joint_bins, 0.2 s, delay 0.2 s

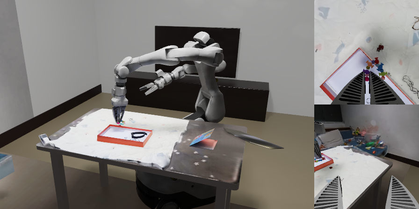R joints -144 3 8 -167 5 -25 7, 354 -244 157, 93 4 -37, 3 -100 -1, 119. L joints -31 11 120 -60 -49 48 -54, 630 83 79, 11 -2 -99, -98 -18 -10, 10. Camera 955 1754 808, -32 -88 -34, -94 34 0

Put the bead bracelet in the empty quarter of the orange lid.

128 128 128 128 128 128 128 253 132 129 128 133 130 122 130 7
